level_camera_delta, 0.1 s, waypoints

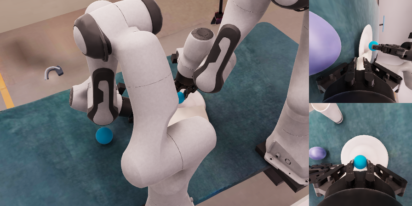R 98 1051 1026, -18 98 11, 96 15 24, 37. L -1 1081 964, 85 48 20, 47 -88 9, 22. Camera 1118, 0 73 68, 100 0 0

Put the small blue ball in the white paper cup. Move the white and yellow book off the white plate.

R500484500499500500463 L499495497505500494500
